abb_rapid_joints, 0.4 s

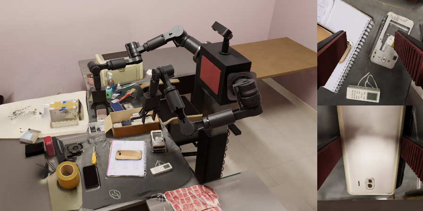R joints -35 62 81 -37 40 92 106, 653 -360 14, 0 0 -100, -99 15 0, 70. L joints 15 90 -65 -83 -54 117 2, 440 67 216, 5 -24 -97, -99 -16 -1, 59. Camera 869 1408 1282, -29 -77 -56, -94 35 0
T_ROB_R: MoveAbsJ [-34.5,62.0,80.9,-37.4,40.0,92.0,106.1], vmax, fine, tool0;
T_ROB_R: g_MoveTo 70.5;
T_ROB_L: MoveAbsJ [15.0,90.5,-65.0,-83.0,-54.0,117.0,2.0], vmax, fine, tool0;
T_ROB_L: g_MoveTo 59.1;

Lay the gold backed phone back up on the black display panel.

T_ROB_R: MoveAbsJ [-34.2,62.2,80.9,-36.6,39.7,91.4,105.6], vmax, fine, tool0;
T_ROB_R: g_MoveTo 29.1;
T_ROB_L: g_MoveTo 59.4;
